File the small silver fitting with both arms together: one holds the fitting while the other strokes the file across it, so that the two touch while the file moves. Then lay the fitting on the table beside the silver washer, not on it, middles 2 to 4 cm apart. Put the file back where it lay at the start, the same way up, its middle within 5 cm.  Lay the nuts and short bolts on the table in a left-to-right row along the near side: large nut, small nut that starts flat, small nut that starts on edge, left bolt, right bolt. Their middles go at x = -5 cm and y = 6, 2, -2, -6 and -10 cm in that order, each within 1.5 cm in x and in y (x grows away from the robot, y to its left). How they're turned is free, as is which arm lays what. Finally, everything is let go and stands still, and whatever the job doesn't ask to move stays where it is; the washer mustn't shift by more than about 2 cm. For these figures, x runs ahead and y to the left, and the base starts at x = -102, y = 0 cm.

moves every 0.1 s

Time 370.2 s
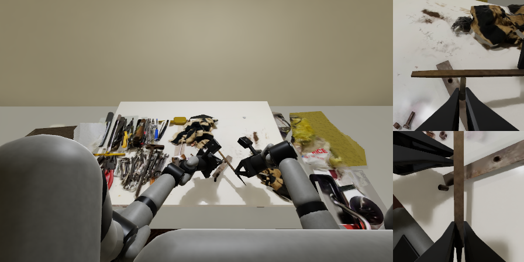C545 R538668354442580516572541556009e569606265 L525668369577549541547500412007e459600276

R510509480497499498491
R501503494498500498491
R496501504497500498491
R489498515
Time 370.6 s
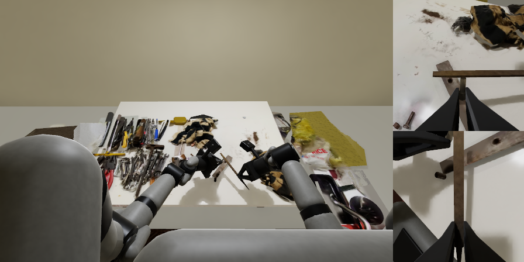C545 R540669353443581513572542555009e570606265 L525668369577549541547499412007e459600276

R483495522499499498491
R484495520499499498491
R488496516
R498500503498500498491
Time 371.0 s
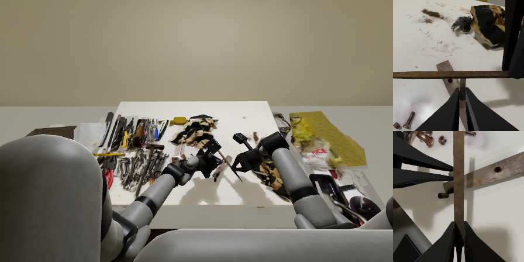C545 R535667359443582511572542556009e568603272 L525668369577549541547499412007e459600276

R505503492498499497491
R511506482498499497491
R516508476498499497491
R514511476497499498491
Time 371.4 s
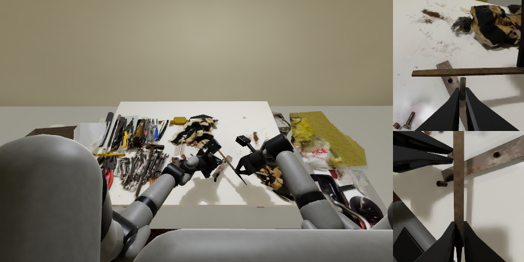C545 R539668354445583509572541556009e571604270 L525668369577549541547500412007e459600276

R509509480497499498491
R500503494
R494500504498499498491
R490499510
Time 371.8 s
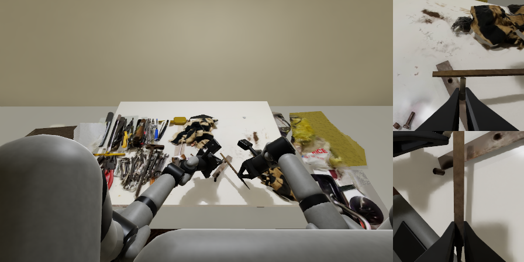C545 R540669353447585506572541556009e572603269 L525668369577549541547499412007e459600276

R487497512
R489498511
R492499509499500499491e497494513
R494499507e498494511
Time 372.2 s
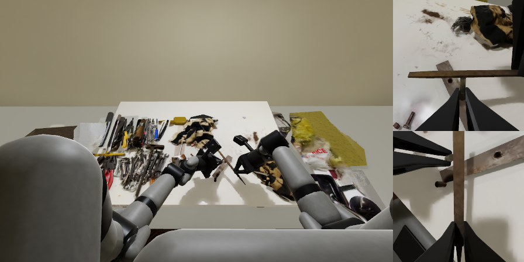C545 R537668357447585505572542556009e570601275 L525668369577549541547499412007e459600276

R494498506
R495500505499500498491
R494500505
R493499507
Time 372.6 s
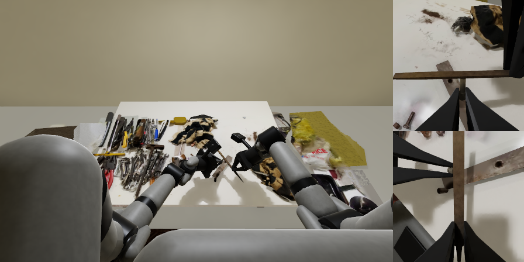C545 R535667359447585504572542555009e569600278 L525668369577549541547499412007e459600276

R496500504
R499501501
hold
R500502500
R500502499
R500502500
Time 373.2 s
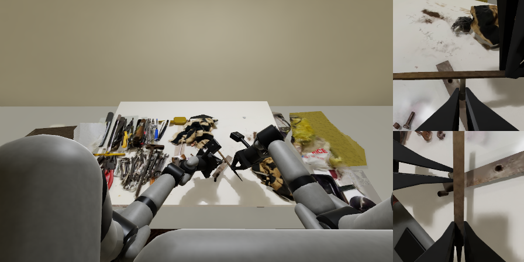C545 R535667360447585504572542555009e569599279 L525668369577549541547499412007e459600276

R499502500
hold
hold
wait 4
R507497498 L497502500
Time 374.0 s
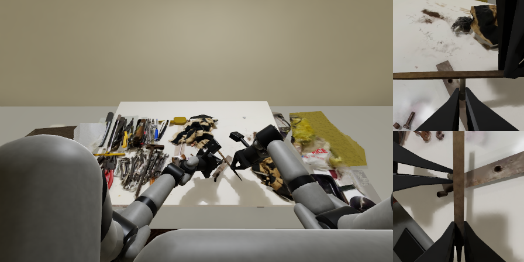C545 R534667360448585504572541555009e569599279 L525668369577549541547500412007e459600276

R515493497 L495503501
R517494498500505496491 L492504497495495504494
R515498499500510493491 L489505494490489508494
R516503500501513492491 L483502488489486509494
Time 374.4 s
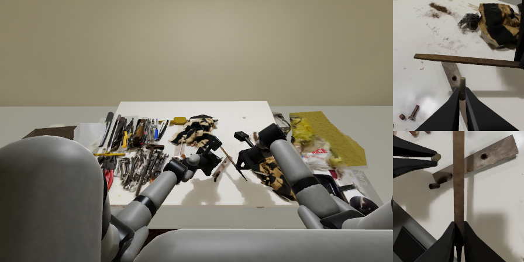C545 R539665359455589507579536549009e570600277 L523666370570556544555497417007e457600274

R520505501501513492491 L473509481488485510494
R525512501501514491491 L467516476487485511494
R523517501502514491491 L468517475487486510494
R515521500501513492491 L473517477488486509494
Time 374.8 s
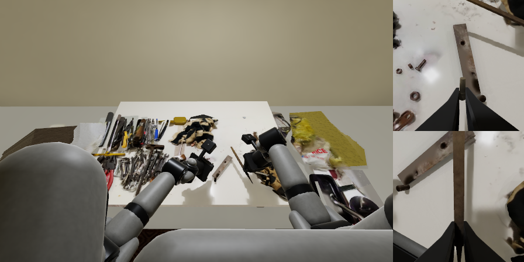C545 R548670359470594516591524534009e564603274 L513670362552572547572493431007e452602268

R509523499501513492491 L475519480488486510494
R503514500501508495491 L485515487492491506494
R500512501501508496491 L488513493493491506494
R505514502501510494491 L490514494492489507494
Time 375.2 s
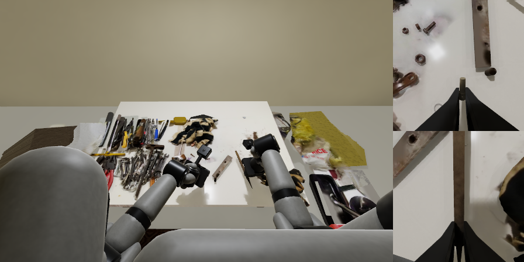C545 R551677359481596520597514521009e555605273 L506675358537582544581494442007e454603266

R503510503502508495491 L494512493493491505494
R499510500501507496491 L496514493492491505494
R503509501501508495491 L495515494492490506494
R503509501501508495491 L498513496492490505494
